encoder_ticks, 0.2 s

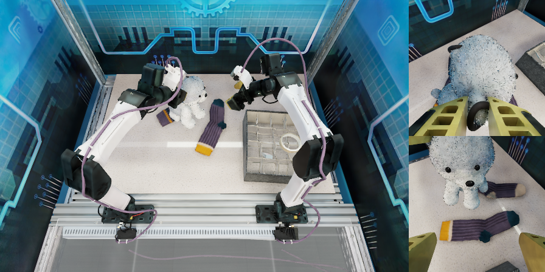R joints 12 99 98 -52 -38 -37, 396 -107 283, 31 71 -63, 90 -44 -5, 86. L joints -25 88 84 -33 11 8, 398 92 295, 64 -48 -60, -60 -80 0, 18. Camera -174 3 956, 50 0 -87, 0 -100 0
2190,3175,3166,1455,1614,1630,86,1768,3052,3008,1673,2168,2135,18

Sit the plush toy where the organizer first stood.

2228,3283,3278,1426,1527,1552,86,1707,3014,3040,1661,2108,2097,0
